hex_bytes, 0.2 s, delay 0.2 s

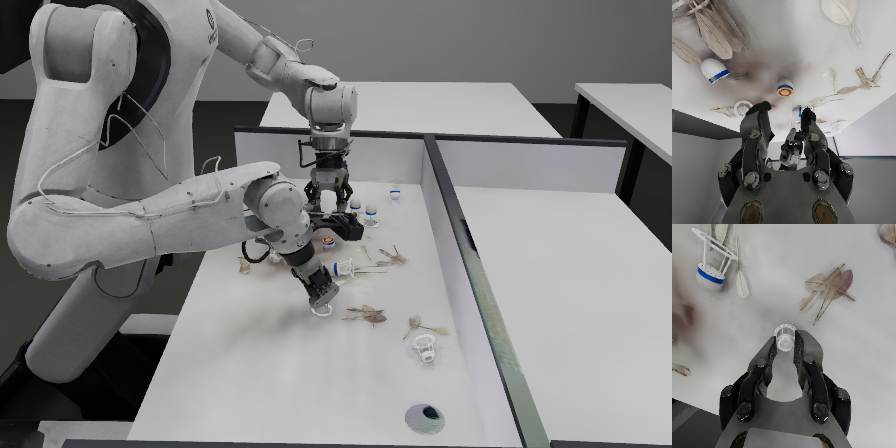R -24 620 860, 33 92 20, 52 0 -85, 23. L -16 584 1086, -3 93 -36, 98 -5 -21, 40. Camera 653, 0 48 88, 100 0 0

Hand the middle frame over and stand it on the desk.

8008008008008008009F48208118B37E17EA808ABF
